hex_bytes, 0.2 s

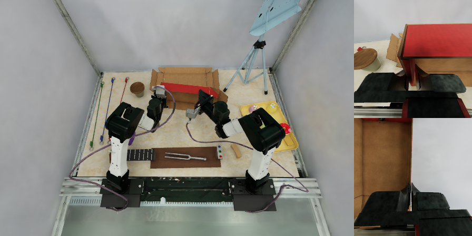R 86 790 601, -60 3 80, -1 -100 3, 3. L -118 885 661, 17 11 98, 99 1 -17, 14. Camera 960, -4 87 50, 100 4 0

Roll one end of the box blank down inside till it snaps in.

8028077FE800800800FFF8038087FF800800800E9C
